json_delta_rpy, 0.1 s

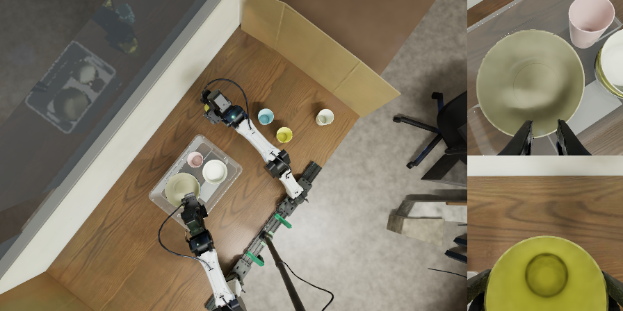R 570 -334 206, 54 0 -84, 0 -100 -1, 77. L 386 59 203, 58 -26 -77, -53 -84 -12, 20. Camera 307 -146 1443, 5 -6 -100, -79 -61 0

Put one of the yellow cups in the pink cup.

{"right": {"position": {"x": -3.5, "y": 10.0, "z": 7.6}, "rotation": {"roll": -0.1, "pitch": 0.0, "yaw": 1.1}, "grip": 0.71}, "left": {"position": {"x": -5.7, "y": 8.8, "z": 2.9}, "rotation": {"roll": -1.0, "pitch": -0.4, "yaw": -1.3}, "grip": 0.22}}
